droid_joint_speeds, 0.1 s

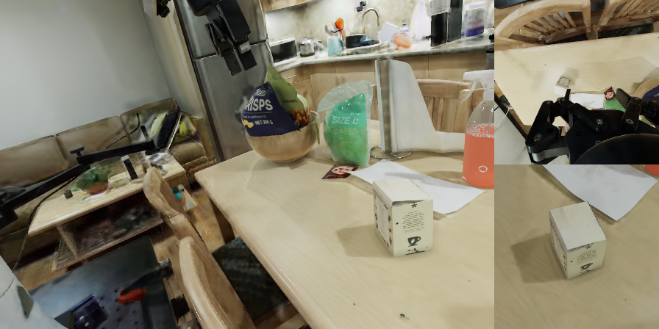R joints -3 -19 18 -138 -6 127 25, 465 93 368, 16 -13 -98, 16 98 -11, 88. Camera 229 -387 416, 35 85 -39, 86 -46 -23

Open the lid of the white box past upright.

[-0.10, 0.39, 0.08, 0.22, -0.40, -0.05, 0.26, 0.00]
